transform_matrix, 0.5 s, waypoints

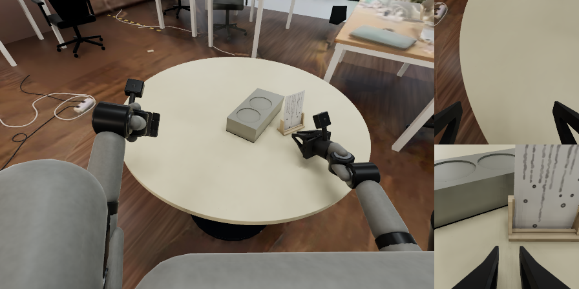R 602 -231 48, 84 45 -31, 46 -89 -1, 20. L 568 287 136, 74 14 -65, 0 -98 -20, 89. Base. Camera 66 57 558, 69 -1 -72, -1 -100 1
right matrix: 0.277 0.464 0.841 0.602 0.132 -0.886 0.445 -0.231 0.952 -0.013 -0.306 0.048; gripper: 0.020
left matrix: 0.668 0.003 0.744 0.568 -0.146 -0.980 0.135 0.287 0.729 -0.199 -0.655 0.136; gripper: 0.089
base: 0.000 0.000 0.000

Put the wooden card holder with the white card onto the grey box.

right matrix: 0.284 0.458 0.843 0.608 0.136 -0.889 0.437 -0.229 0.949 -0.010 -0.314 0.042; gripper: 0.021
left matrix: 0.663 0.008 0.749 0.568 -0.150 -0.978 0.143 0.286 0.733 -0.207 -0.647 0.135
base: 0.000 0.000 -0.001
